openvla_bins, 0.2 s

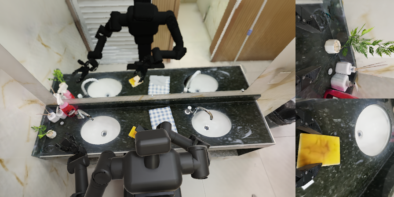R -80 288 1285, -54 13 83, 46 -78 42, 77. L -675 309 1233, -82 -25 52, 50 -76 42, 88. Camera 1272, -1 -49 -87

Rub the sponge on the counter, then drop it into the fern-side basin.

111 129 127 128 128 128 158 128 128 128 128 128 128 208
